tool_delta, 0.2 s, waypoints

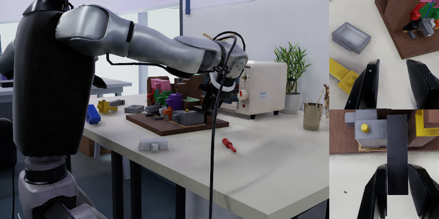R 120 168 893, -28 81 52, 88 0 48, 22. L -203 132 1120, 87 49 -1, 14 -26 -95, 31. Camera 236, 0 19 98, 100 0 0

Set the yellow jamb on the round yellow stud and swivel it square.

R500500500500500500488 L500498497506493522499
